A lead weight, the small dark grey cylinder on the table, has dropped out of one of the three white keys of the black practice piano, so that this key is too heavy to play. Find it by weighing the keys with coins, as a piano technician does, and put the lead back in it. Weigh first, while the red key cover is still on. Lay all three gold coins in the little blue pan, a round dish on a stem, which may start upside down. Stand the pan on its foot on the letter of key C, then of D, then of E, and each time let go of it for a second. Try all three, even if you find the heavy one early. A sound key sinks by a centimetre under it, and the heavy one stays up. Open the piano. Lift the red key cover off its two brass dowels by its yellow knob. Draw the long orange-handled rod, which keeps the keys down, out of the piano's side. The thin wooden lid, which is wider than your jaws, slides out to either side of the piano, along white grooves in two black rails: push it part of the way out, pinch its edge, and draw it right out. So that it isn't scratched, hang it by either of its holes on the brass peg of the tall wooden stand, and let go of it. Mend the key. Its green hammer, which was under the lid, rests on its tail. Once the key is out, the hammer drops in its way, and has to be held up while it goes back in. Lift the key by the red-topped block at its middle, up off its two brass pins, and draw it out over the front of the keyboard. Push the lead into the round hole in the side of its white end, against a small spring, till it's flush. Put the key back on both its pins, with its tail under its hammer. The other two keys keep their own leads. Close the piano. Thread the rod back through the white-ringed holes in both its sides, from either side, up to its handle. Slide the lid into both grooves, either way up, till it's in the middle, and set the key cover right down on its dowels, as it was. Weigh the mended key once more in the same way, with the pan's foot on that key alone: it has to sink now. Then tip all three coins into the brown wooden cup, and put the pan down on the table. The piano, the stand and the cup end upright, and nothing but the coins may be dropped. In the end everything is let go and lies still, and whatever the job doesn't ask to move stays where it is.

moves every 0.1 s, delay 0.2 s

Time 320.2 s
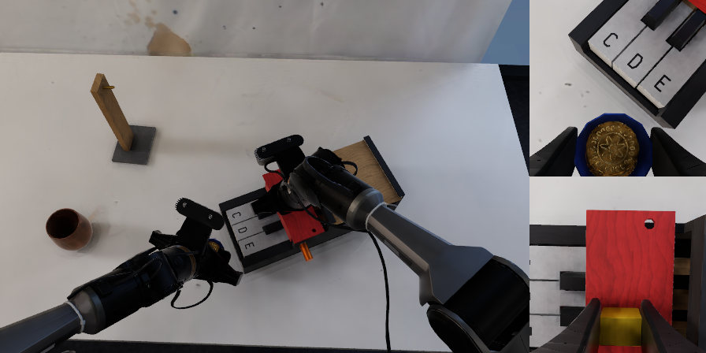C563 R507692338487595528592501538026 L472694313522588543589500455050

R505500504500501499490
R504500503
R503500503
R503503502
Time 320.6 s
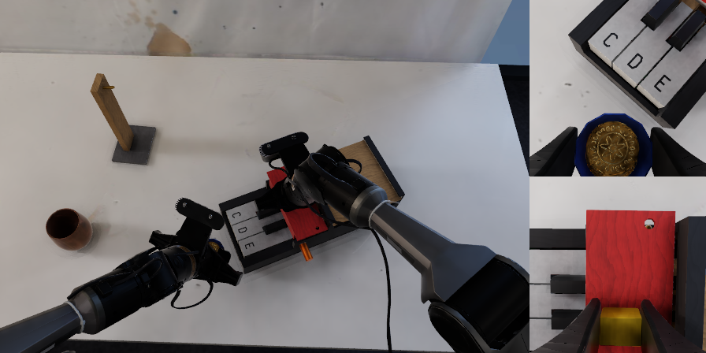C563 R509692339488595529593501537026 L472694313522588543589500455050

R503505501
R503508500
R503510500500499499490
R502511500
R501511501
R501511501
R501512501
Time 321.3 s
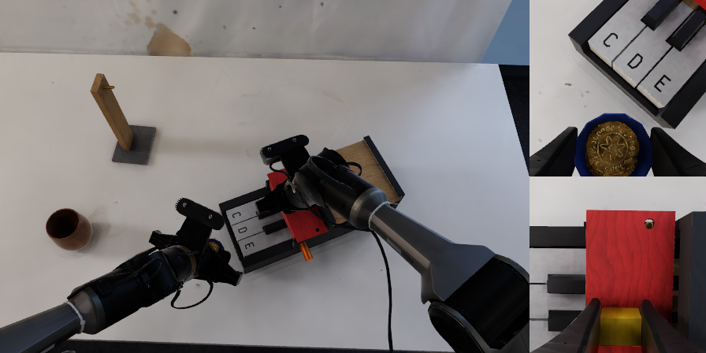C563 R509694339488595529593501537026 L472694313522588543589500455050

R502511500
R502510500
R502510500
R502510500
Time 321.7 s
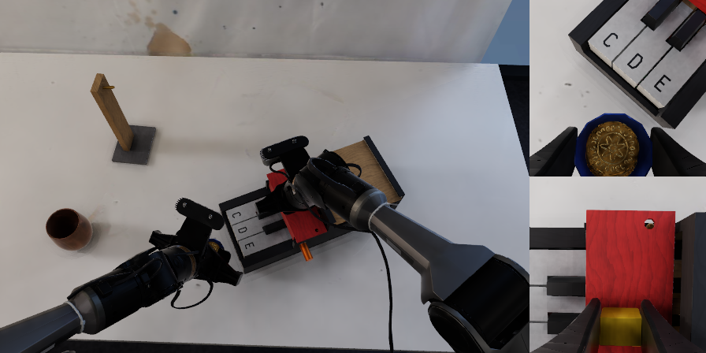C563 R509694339487595529593501537026 L472694313522588543589500455050

R502509500
R502509500
R502509500
R502509500
R502509500
R502509500
R502509500
R502509500
R502509500
R502508500
R502508500
R502508500
R501508500499500499514
R501508500499500499513
R502508500499500499511
R502504500
hold
R501498500
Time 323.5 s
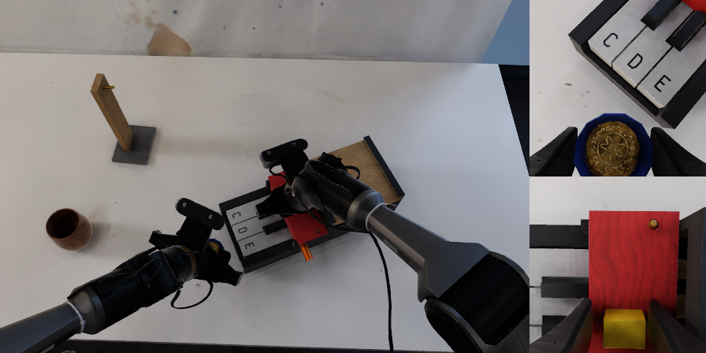C563 R509697339487595529593501537037 L472694313522588543589500455050

R501498500
R501498500
R501498500
R501498500
R501498500
R501498500
R501498500
R501498500
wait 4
